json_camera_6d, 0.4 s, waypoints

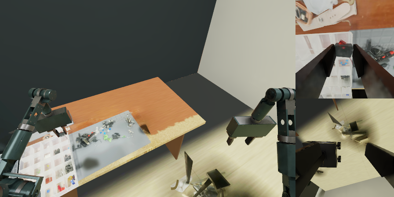R 424 202 658, 1 76 65, 100 -2 1, 80. L -478 192 782, 0 75 66, 89 -30 35, 30. Base. Camera 725, 0 -75 -66
{"right": {"position": [0.424, 0.202, 0.658], "rotation": [-0.025, -0.652, 0.758, 1.000, -0.022, 0.014], "gripper": 0.080}, "left": {"position": [-0.478, 0.192, 0.782], "rotation": [-0.460, -0.586, 0.668, 0.888, -0.303, 0.346], "gripper": 0.030}, "base": [0.000, 0.000, 0.000]}

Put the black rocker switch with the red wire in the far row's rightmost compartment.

{"right": {"position": [0.424, 0.202, 0.658], "rotation": [-0.025, -0.652, 0.758, 1.000, -0.022, 0.015], "gripper": 0.080}, "left": {"position": [-0.487, 0.194, 0.782], "rotation": [-0.513, -0.567, 0.645, 0.858, -0.336, 0.388], "gripper": 0.023}, "base": [0.000, 0.000, 0.000]}
